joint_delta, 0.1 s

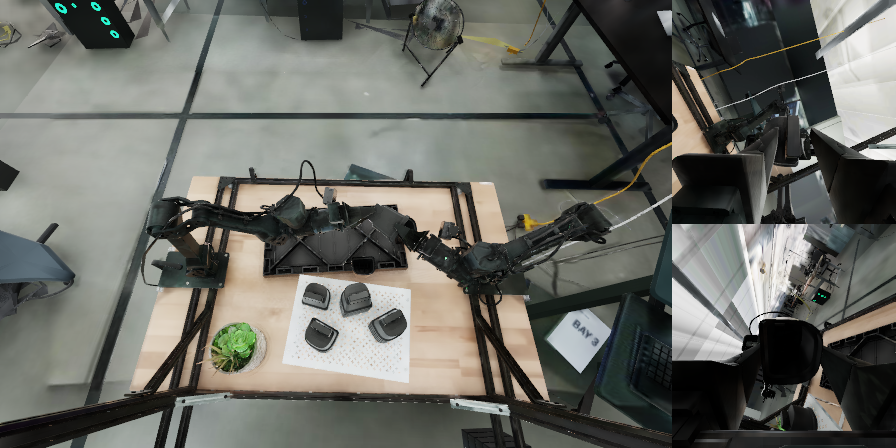R joints 21 61 35 32 56 63, 28 -129 326, 57 82 6, 35 -18 -92, 62. L joints 9 99 58 53 0 -71, 64 -58 344, 12 -96 24, -35 19 92, 36. Camera -257 21 941, 43 1 -90, 2 -100 0

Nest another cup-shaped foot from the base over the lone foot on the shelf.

R500500500500500500485 L501515518496502500464
